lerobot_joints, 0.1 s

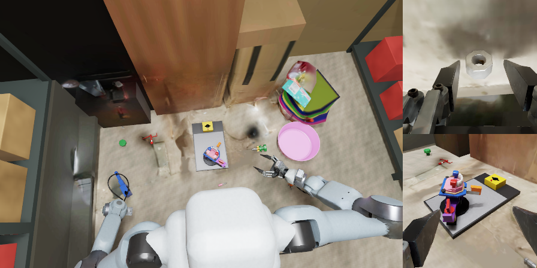R joints -66 13 -29 89 49 43 -19, 317 -271 233, 58 73 -36, 79 -62 0, 75. L joints 92 -43 -19 -81 69 16 49, 162 596 19, 7 49 -87, -99 14 0, 46. Camera 51 38 1493, 34 -2 -94, -11 -99 -1
{"right_j1.pos": -66.4, "right_j2.pos": 13.3, "right_j3.pos": -29.4, "right_j4.pos": 88.7, "right_j5.pos": 48.9, "right_j6.pos": 43.1, "right_j7.pos": -18.9, "right_grip.pos": 74, "left_j1.pos": 91.9, "left_j2.pos": -43.5, "left_j3.pos": -19.1, "left_j4.pos": -81.1, "left_j5.pos": 69.4, "left_j6.pos": 16.1, "left_j7.pos": 49.2, "left_grip.pos": 45}

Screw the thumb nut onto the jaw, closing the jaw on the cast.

{"right_j1.pos": -66.4, "right_j2.pos": 13.3, "right_j3.pos": -29.4, "right_j4.pos": 88.7, "right_j5.pos": 48.9, "right_j6.pos": 43.1, "right_j7.pos": -18.9, "right_grip.pos": 74, "left_j1.pos": 91.6, "left_j2.pos": -43.5, "left_j3.pos": -19.1, "left_j4.pos": -81.0, "left_j5.pos": 69.4, "left_j6.pos": 16.1, "left_j7.pos": 49.0, "left_grip.pos": 45}
